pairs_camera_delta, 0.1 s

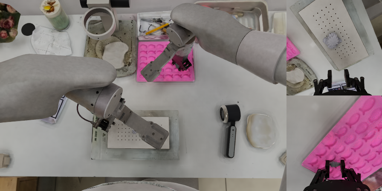R 119 -107 895, 4 25 97, -66 -72 22, 23. L -76 54 684, 4 23 97, -48 86 -19, 27. Camera 878, -4 -24 -97

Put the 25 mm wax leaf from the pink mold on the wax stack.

R: position x=-6 y=+0 z=-17 rotation rx=+0.4 ry=-0.4 rz=+0.1 grip=-7 | L: position x=-20 y=-3 z=+8 rotation rx=-0.2 ry=-0.2 rz=-0.2 grip=-1
